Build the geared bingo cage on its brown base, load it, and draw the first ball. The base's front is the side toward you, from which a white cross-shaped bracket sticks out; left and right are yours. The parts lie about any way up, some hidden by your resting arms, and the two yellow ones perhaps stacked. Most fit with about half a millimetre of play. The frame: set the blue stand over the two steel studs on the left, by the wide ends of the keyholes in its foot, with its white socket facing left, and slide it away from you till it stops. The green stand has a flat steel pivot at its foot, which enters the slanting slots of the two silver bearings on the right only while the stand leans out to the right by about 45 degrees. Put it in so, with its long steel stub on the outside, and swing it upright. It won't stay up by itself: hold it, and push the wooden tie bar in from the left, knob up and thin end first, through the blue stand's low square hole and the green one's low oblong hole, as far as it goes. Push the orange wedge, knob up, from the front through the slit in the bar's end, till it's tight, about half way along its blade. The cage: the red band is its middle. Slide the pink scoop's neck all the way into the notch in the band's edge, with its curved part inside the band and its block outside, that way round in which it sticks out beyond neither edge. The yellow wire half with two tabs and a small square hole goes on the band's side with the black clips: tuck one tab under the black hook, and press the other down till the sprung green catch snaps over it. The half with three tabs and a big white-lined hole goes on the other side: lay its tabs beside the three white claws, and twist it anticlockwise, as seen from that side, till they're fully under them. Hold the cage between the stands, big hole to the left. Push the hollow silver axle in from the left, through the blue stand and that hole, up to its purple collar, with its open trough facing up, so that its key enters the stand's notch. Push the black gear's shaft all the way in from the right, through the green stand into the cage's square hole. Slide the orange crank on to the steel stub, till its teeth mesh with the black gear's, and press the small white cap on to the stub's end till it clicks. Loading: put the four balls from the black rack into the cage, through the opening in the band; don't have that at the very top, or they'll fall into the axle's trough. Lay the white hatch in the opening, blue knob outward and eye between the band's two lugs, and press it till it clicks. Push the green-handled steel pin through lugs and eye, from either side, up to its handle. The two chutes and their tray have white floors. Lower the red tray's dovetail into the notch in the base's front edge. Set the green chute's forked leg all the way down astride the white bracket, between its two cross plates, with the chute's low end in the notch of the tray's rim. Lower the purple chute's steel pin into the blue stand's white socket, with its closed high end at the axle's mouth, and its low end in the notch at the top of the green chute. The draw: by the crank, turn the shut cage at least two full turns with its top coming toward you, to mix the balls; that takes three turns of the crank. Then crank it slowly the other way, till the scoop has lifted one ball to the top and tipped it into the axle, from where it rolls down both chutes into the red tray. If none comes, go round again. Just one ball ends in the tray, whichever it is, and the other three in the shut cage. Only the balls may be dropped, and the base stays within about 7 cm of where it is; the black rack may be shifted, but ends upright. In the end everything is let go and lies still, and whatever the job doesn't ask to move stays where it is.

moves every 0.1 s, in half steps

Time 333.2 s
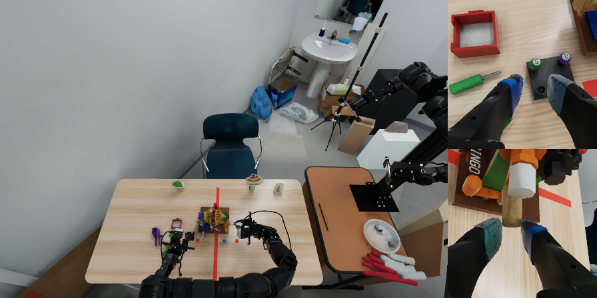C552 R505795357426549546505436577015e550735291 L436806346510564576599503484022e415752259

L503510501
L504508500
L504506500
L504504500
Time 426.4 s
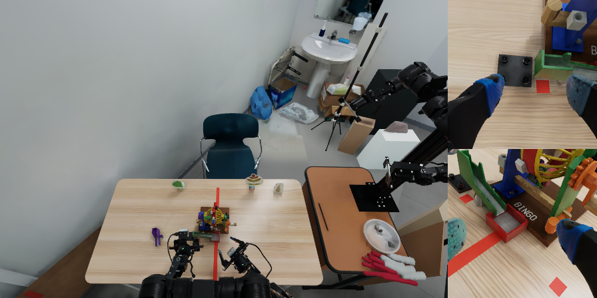C552 R493792332440524576575484564075e548744259 L444796340504565575599489504050e421752252

R590444500481518503500 L388486480509484470479
R589444501483516502500 L383496485498486471488
R588446499480516501500 L380502487489488474500
R589448501480518501500 L380512491471496484500
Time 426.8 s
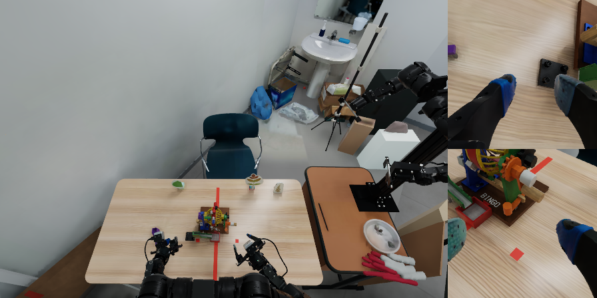C552 R513781334450533580583493555075e560728256 L422795338513567573594468513034e412746249

R587448502480516501500e543412495 L383522492455504488500
R589450501480516501500e540398511 L380522504444510493500
R589448501482516500500 L379526507437512497500
R548472497488508499500 L416540513456508498500
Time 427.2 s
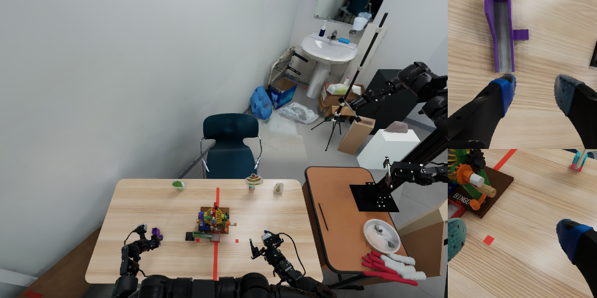C552 R531770336460542582590500544075e568708260 L400800338521588542593469519034e400742264

R505496493494498497500 L453556514474502498500
R495508487 L489548501485502497500
R497502495 L499524498492500497500
L499506498
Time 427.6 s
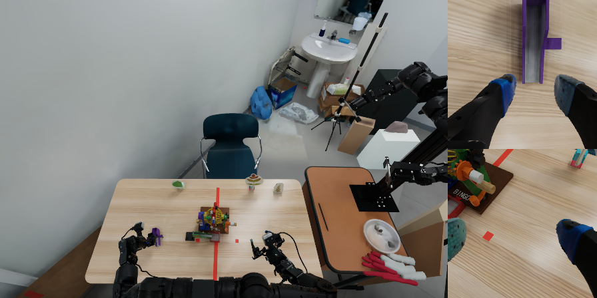C552 R531770334460544580589501545075e569705263 L396806340522591534593469521034e400742273

L501504497
L503506496
L503506496
L503504496
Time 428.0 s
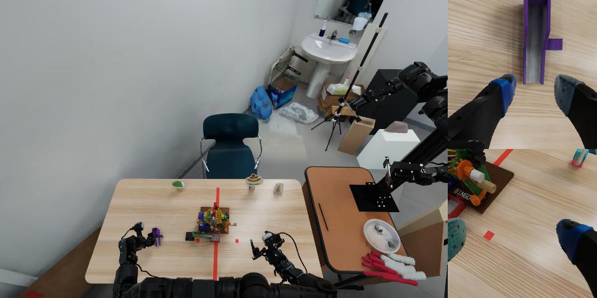C552 R531770334460544580589501545075e569705263 L396807340522591534593469521034e400742274

L503504496
L503504496
L502502499
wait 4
L506512503
L511522508
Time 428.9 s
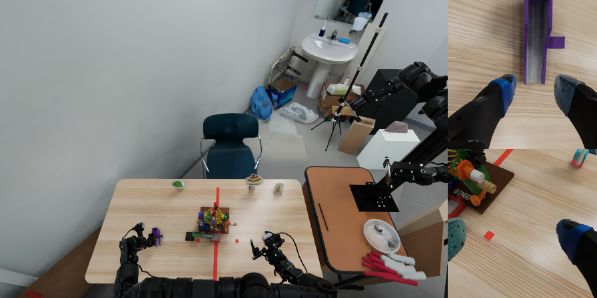C552 R531770334460544580589501545075e569705263 L396809339522592533593470521034e401743274

L513524511
L506512511
L502510508
L502510508
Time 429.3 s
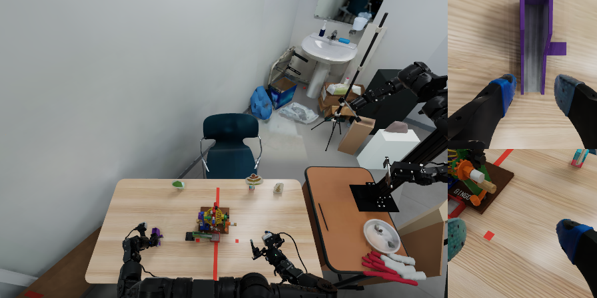C552 R531770334460544580589501545075e569705263 L398812341523592533593470521034e403744277

L504512507
L504512507
L505512509
L504510507
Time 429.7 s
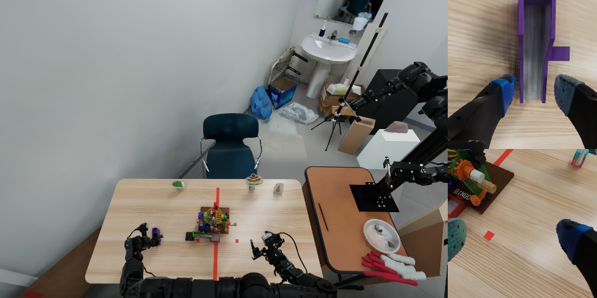C552 R531770334460544580589501545075e569705263 L399815341523592533593470521034e404744279

L501504506501500502466
L497500504501500502466
L500498504503498501478
L500498504503498501478
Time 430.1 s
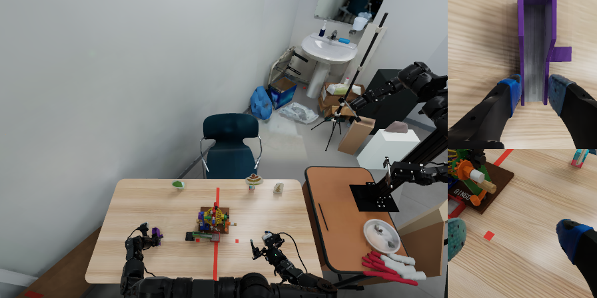C552 R531770334460544580589501545075e569705263 L399815342522592533593470520023e404745279

L499498503500498500478
hold
hold
hold
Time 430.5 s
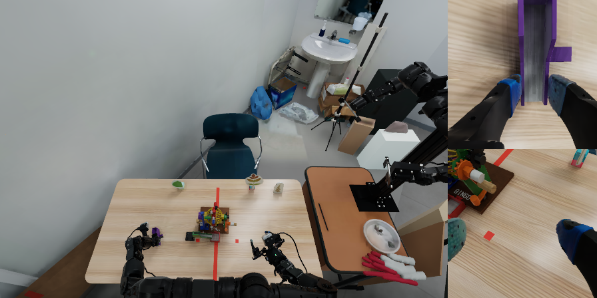C552 R531770334460544580589501545075e569705263 L399815342522592533593470521023e404745279

hold
L500476500
L500450500
L533436512506508508490
L560434523513514516490
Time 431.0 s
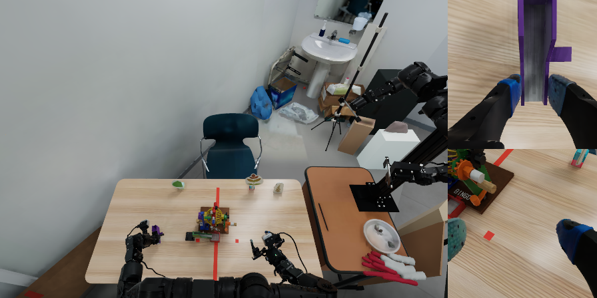C552 R531770334460544580589501545075e569705263 L402806343519592534594473520023e403744275

L581448525514518513490
L578466520511516512490
L572474516508514511490
L572472516508514511490
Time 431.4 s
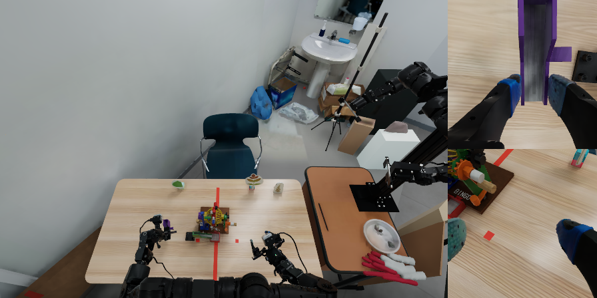C552 R531770334460544580589501545075e569705263 L417800347513591539598482509023e405746273

L571470519509512513490
L571468523511512512490
L573468523510514511490
L567470519510514511490
